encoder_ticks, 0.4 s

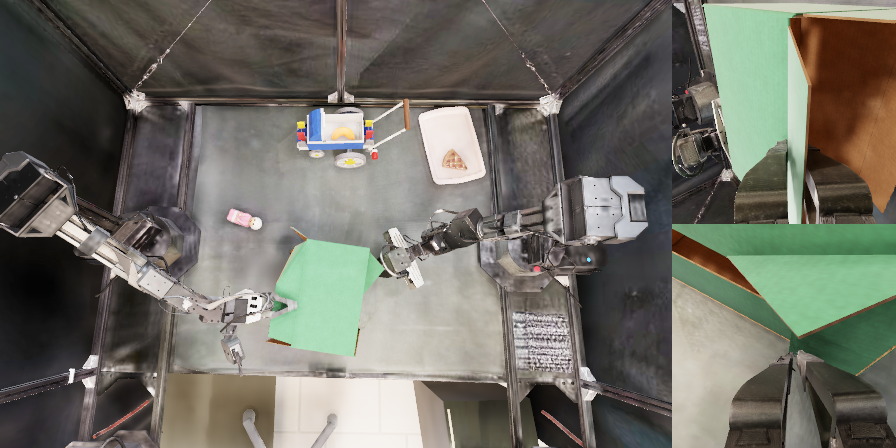R joints -2 5 58 136 31 -158, -61 -89 34, -34 72 -61, 90 44 2, 0. L joints -37 -11 49 81 28 -11, -148 99 146, -4 -81 -59, 5 59 -81, 2. Camera -144 -1 987, 21 1 -98, 2 -100 -1
2025,2110,2713,3592,2406,248,0,1625,1919,2600,2966,2363,1920,2

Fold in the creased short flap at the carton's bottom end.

2059,2158,2696,3749,2463,169,0,1623,1919,2602,2968,2365,1916,0
